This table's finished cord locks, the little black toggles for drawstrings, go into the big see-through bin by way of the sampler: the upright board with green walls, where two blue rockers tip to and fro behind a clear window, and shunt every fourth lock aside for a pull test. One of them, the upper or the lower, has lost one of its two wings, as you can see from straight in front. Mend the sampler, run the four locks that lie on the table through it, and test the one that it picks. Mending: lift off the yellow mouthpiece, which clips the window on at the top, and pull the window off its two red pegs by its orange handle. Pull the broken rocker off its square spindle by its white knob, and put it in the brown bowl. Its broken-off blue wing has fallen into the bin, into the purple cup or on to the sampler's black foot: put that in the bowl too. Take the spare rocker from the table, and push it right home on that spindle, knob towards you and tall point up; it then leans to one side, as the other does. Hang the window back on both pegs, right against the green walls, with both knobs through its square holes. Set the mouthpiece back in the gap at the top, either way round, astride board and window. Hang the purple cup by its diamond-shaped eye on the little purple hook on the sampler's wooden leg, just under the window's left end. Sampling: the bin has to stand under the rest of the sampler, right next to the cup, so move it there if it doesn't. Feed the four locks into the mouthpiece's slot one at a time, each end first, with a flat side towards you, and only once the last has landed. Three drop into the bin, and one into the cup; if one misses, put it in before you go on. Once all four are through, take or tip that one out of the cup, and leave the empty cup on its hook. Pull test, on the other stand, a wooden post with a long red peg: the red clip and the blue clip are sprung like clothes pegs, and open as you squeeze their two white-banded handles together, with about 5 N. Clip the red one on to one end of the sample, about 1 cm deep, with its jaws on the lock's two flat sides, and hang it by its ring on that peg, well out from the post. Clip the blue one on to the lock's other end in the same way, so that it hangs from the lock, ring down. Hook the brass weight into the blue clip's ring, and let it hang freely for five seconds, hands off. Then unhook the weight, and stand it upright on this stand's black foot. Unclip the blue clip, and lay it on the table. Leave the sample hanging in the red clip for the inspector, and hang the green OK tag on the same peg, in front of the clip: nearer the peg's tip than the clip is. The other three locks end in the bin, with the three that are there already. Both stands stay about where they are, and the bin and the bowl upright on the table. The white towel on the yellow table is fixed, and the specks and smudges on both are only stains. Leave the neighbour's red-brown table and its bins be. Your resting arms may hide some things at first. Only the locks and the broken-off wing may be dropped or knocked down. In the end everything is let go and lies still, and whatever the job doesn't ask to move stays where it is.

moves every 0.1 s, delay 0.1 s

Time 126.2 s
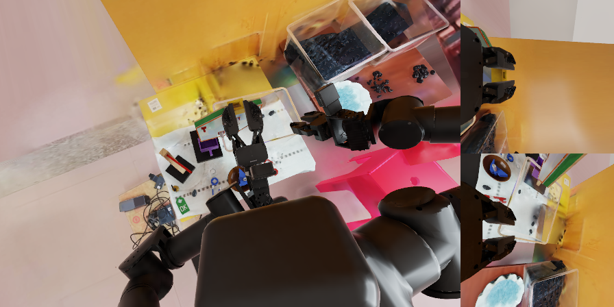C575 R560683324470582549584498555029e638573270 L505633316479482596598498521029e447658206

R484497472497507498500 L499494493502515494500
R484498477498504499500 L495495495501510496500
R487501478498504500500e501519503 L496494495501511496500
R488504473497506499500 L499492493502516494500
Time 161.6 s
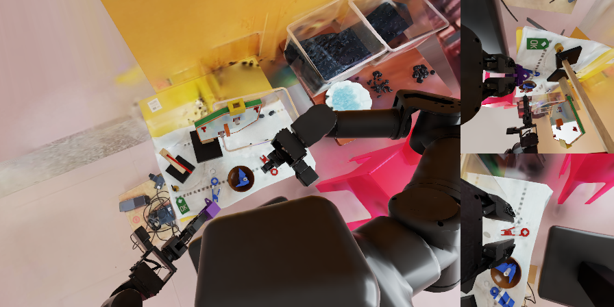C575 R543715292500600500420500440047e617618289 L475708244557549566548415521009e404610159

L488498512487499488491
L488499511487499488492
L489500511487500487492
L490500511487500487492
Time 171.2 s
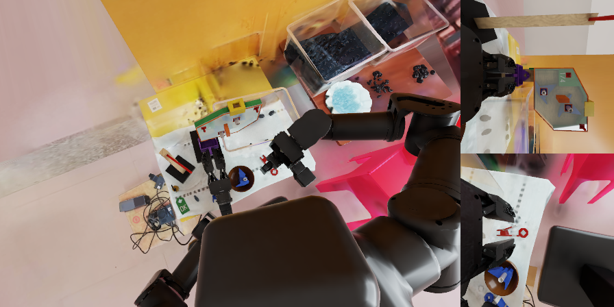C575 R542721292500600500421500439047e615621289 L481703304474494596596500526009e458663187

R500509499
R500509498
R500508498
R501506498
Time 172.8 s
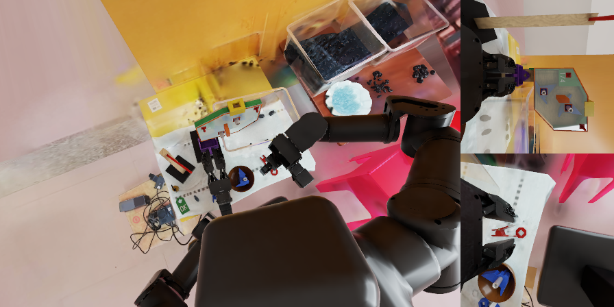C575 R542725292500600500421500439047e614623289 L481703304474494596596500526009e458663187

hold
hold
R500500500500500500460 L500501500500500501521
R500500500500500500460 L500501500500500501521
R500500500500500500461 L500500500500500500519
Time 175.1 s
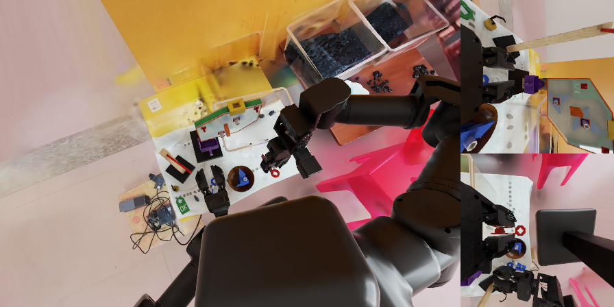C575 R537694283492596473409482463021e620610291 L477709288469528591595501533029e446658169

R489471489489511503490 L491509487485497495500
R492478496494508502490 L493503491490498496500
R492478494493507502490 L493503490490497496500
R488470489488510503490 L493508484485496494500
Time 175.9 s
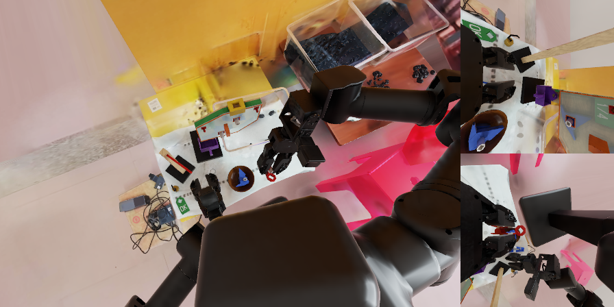C575 R530677276479586453405471491021e624606289 L472713280467557575592501539029e440655167

R492478494493507502490 L497502489493497497500
R489470488488511503490 L498504484491496495500
R492478493493507502490 L498502489494497497500
R493479493493507502490 L498502489495498497500
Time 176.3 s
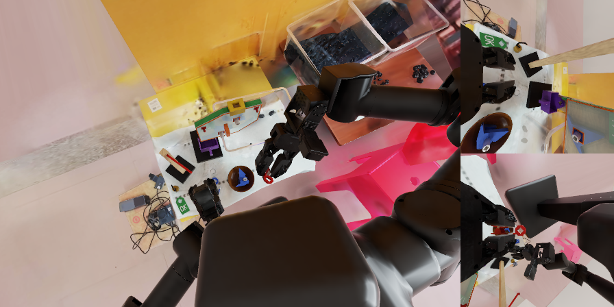C575 R526667272468576444406468510021e627602287 L471715274467568565590501544029e439654166

R489471490488510503490 L499503485493497496500e505499491
R488468490486512503490 L498503482493496496500e507500489
R488470491486512502490 L500502483494495495500
R488472493486512502490 L501502483494495495500
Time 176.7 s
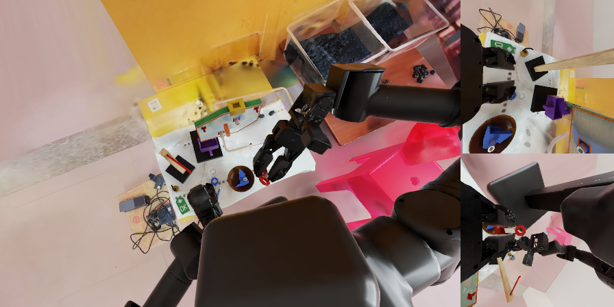C575 R522655268456564437410469531021e630599284 L470715268468576557588501548029e440654163

R488474495486512502490 L500502484495496496500
R489476497485512502490 L500502485495497497500
R489478498485511502490 L500502485495497497500e508500491
R489480500485511501490 L501501486495497496500e510500490
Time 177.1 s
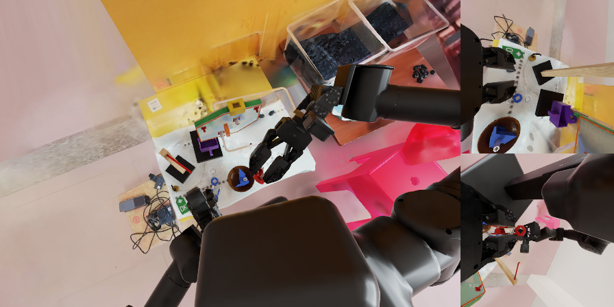C575 R516645267442548434419475553021e632596282 L470716262469581550585500552029e440653161

R488482502484511501490 L501502486495496496500
R489483504484511501490 L500502487496496497500
R489485505484511500490 L501502488496497497500
R489485507484511500490 L501501492497498498500
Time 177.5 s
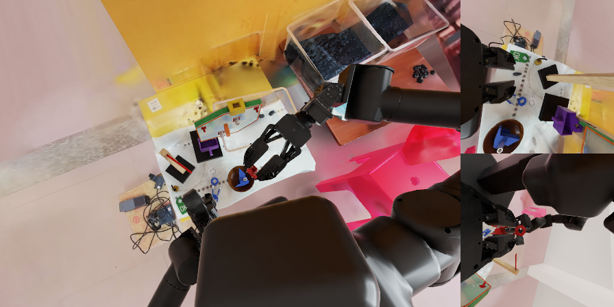C575 R511637269431532435429488570021e633595280 L470717257471586543583500556029e443653158

R489485506484511501490 L499500497e509501495
R489485505484511501490 Le511502494
R489485504484511501490
R494491501491506501490
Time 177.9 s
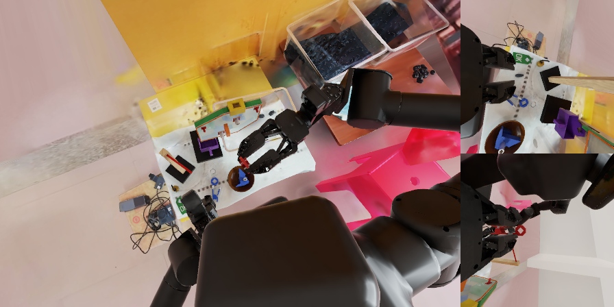C575 R506631272420516443443505582021e634594279 L469717255471587541582500557029e445653156

R495492500492504500490
R493489502490506501490
R493489502490506501490 Le510502496
R496493500494503501490 Le511502495
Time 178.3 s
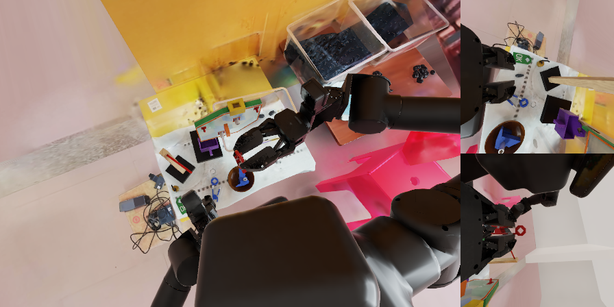C575 R504627274414508449451516585021e635594278 L470717255471587541582500557029e446653156

R497494499495503501490
R496493500494504500490
R496492500494504501490
R496493500495503501490
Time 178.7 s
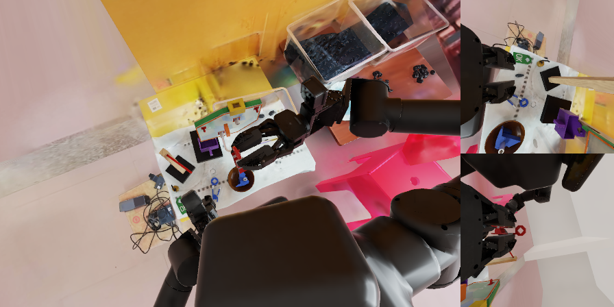C575 R502625275412504453455522586021e635594278 L470717255471587541582500557029e448654155

R496493500494503501490 Le510501496
R496494500495503501490 Le512502495
R498496499
R500497498
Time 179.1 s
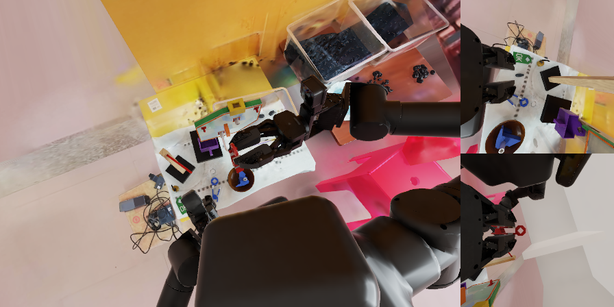C575 R501623276409500458459529587021e635594278 L470717255471587541582500557029e451654154

R500497498
R500497498
R500498498
R500498499
R500498499
R500498499
R500498499
R500497499
R500498499
R500498499
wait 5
L498505504500496500500
L496509507500493500500
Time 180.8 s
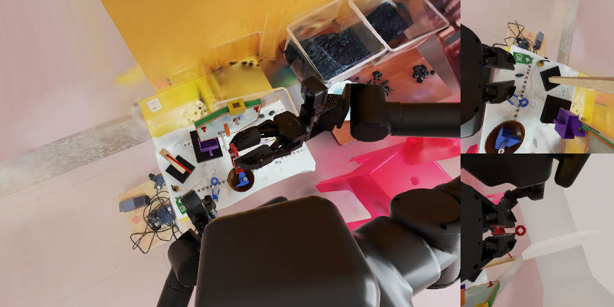C575 R501623275409500458459529587021e636593277 L470717256471587541582500558029e452654154

L494510508500493500500
L494508507500496500500
L495507505e512503501
L496507504e513502499
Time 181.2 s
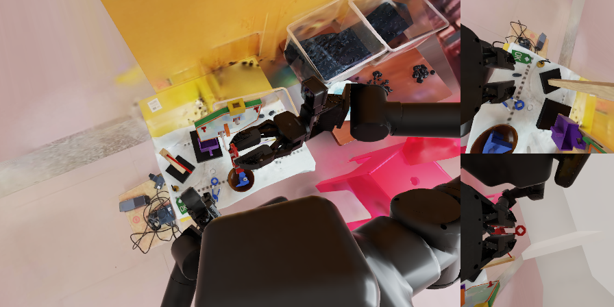C575 R501623275409500458459529587021e636593277 L468720258469587539578500563029e455656156

L497508501
L496508501
L497507502
L497503503
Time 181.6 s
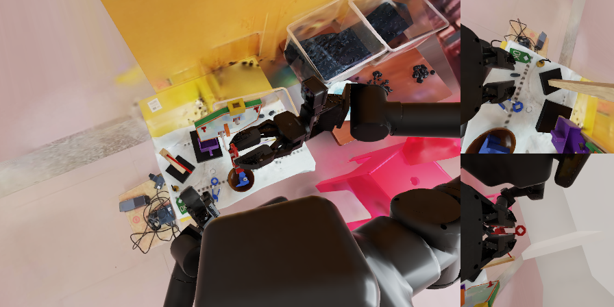C575 R501623275409500458459529587021e636593277 L467723259469587538578500563029e458657156

L498501502
L499500501e504501500
hold
hold
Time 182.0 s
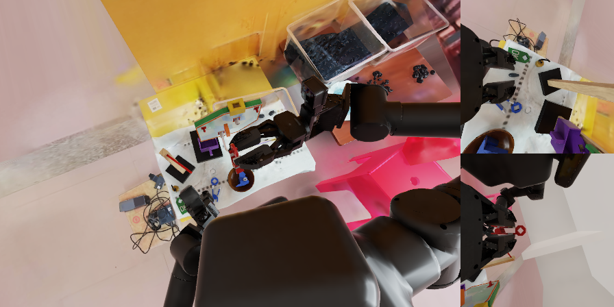C575 R501623275409500458459529587021e636593277 L467724260469587539577500563029e459657156

hold
hold
L499500500500500500471
L499500500500500500471
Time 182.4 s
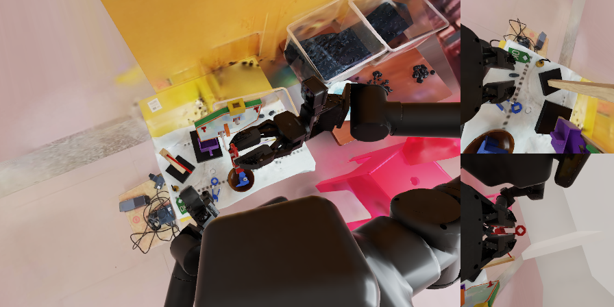C575 R501623275409500458459529587021e636593277 L467724260469587539577500563029e459657156

L500500500500500500479
L500500500500500500489
L500500500500500500489
L500500500500500500489
L503485498501501500490
L505471496
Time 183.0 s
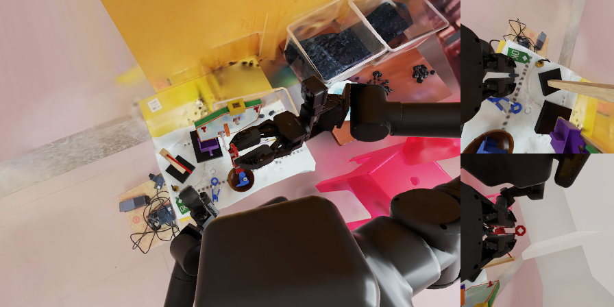C575 R501623275409500458459529587021e636593277 L467723260468587539577500563011e459657156

L504476496502501499490
L500488505507505497490e495492486
L497494512512508495490e484487482
L492497514514509496490
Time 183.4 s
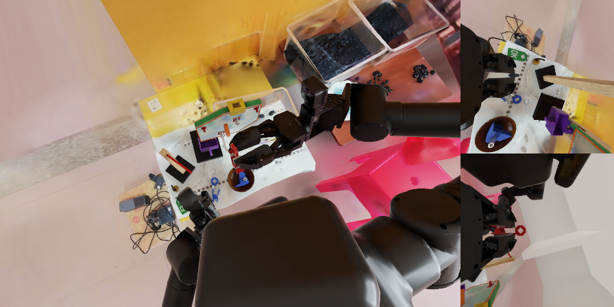C575 R501623275409500458459529587021e636593277 L469715261474584547581492558011e457655152

L492500515515510496490
L492501514514510495490
L491502513514510496490
L493500513515510496490
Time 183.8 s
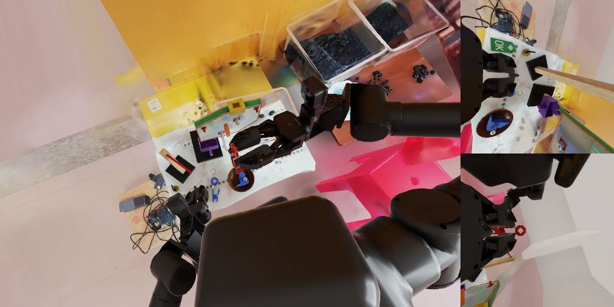C575 R501623275409500458459529587021e636593277 L467713269490573568587473542011e447648146

L496499511514510495490
L498494508514509495490
L500490507514509495490
L505486504514509495490
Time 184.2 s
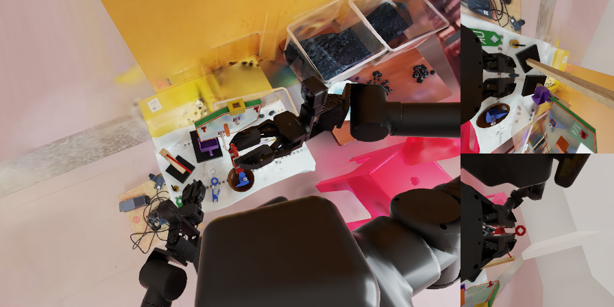C575 R501623275409500458459529587021e636593277 L468710274506556583589459521011e441644144

L507482503514509495490
L511478500514509494490
L513475498514509494490
L515474495513508494490
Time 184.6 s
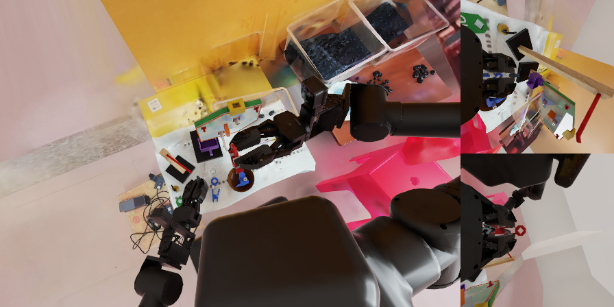C575 R501623275409500458459529587021e636593277 L472701275523536591586448499011e439641142

L515475494511507495490e504497493
L515476494510506496490
L514475495510505496490
L514476495509505496490
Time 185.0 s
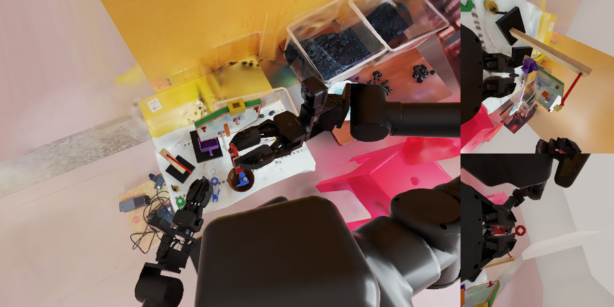C575 R501623275409500458459529587021e636593277 L478692274533520592581444483011e440640140

L515478494508506496490
L515478495508506496490
L514479495508505496490
L514480495508505496490
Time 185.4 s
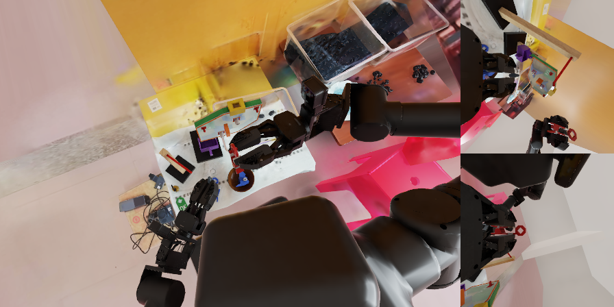C575 R501623275409500458459529587021e636593277 L485681271543505590575443468011e441639139

L514481496508505496490
L512483496508505496490
L511483497508505497490
L511484498508505497490
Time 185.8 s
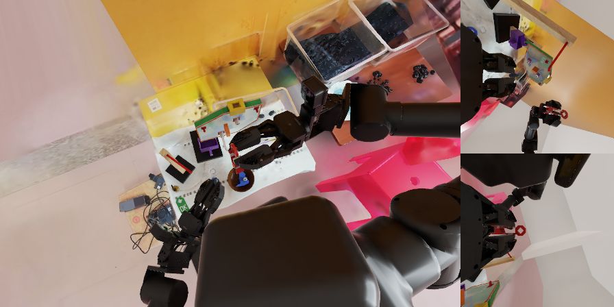C575 R501623275409500458459529587021e636593277 L490673269549492587569443455011e442640139

L512484498508505497490
L511486498508505498490
L511487498509506498490
L511488499509506498490
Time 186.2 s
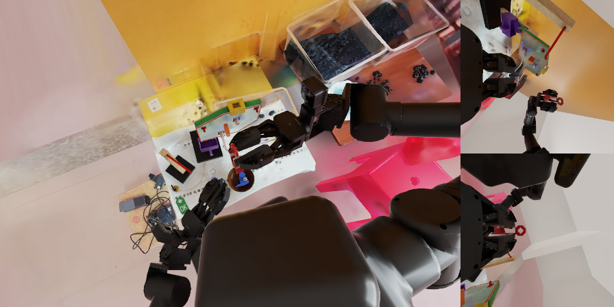C575 R501623275409500458459529587021e636593277 L495667268556480581563446444011e443643141

L511488500509506498490
R500506498 L511489500509506498490
R501513497 L511490500510506499490
R502517496 L511492500511507499490
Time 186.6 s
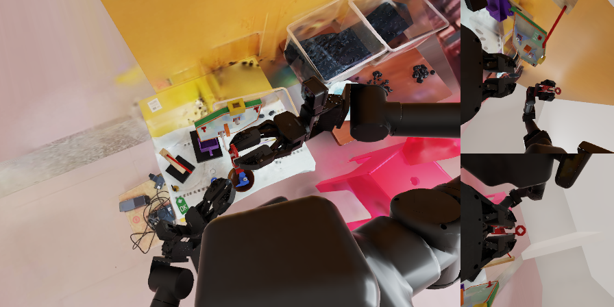C575 R501623275410499457459528587021e636594278 L500662267562469572556453432011e445647145

R502518497 L511493500511508499490
R502517497 L510493501510507499490
R502516498 L510493501510506499490
R502515498 L510494501510506499490
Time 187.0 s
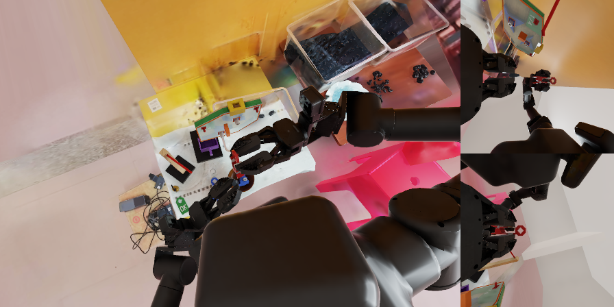C575 R501628273410499457459528587021e635596278 L504659266568459561548462421011e448652151

R501515497 L510495501509506500490
R501511498 L505496501505504500490
R501509499 L501498501
R501509499
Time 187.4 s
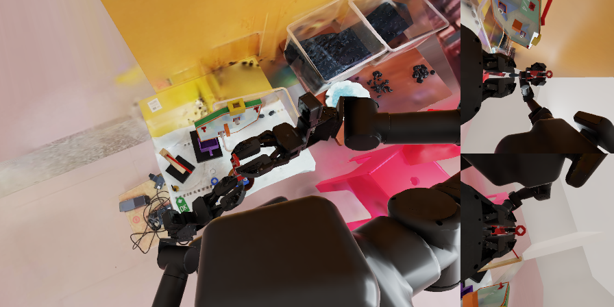C575 R502633272410499457459528587021e635598278 L508657266572452550541471414011e450655157

R501510498
R501510498
R501510499
R501510499
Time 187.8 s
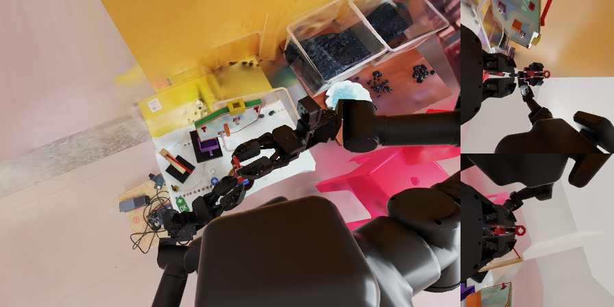C575 R502636271410499457459528587021e634599278 L508657266572452550541471413011e450655157

R501507499
R501504500
R500503500
R500503500
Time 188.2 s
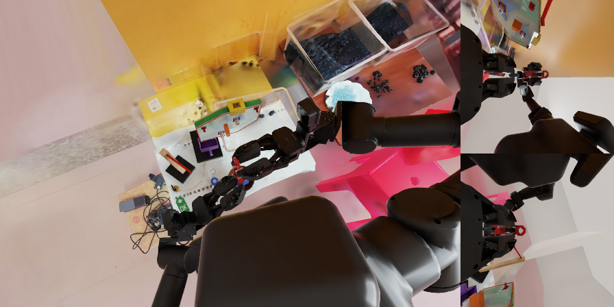C575 R502637271410499457459528587021e634599279 L508657266572452550541471413011e450655157

R500503500
R501503500
R501503500
hold
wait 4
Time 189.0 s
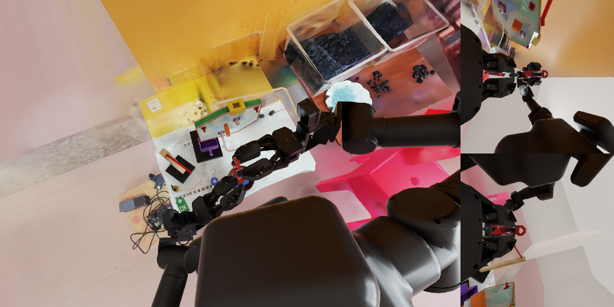C575 R503638271409499457459529587021e634599278 L508657266572452550541471413011e450655157

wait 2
R500502498500500499490
R500504496499500499490
R501503496
R501504496
R500505497
